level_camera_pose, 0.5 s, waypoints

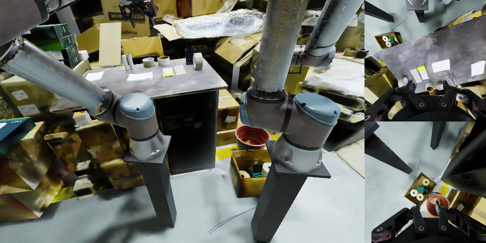R 413 476 800, 0 100 -1, -61 1 79, 47. L -184 79 885, 8 89 46, -98 0 17, 88. Camera 1159, -5 58 81, 100 8 0
R603619450500600499439501579047 L454520471508589546402500517088

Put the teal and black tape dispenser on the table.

R610677447500600500467500594037
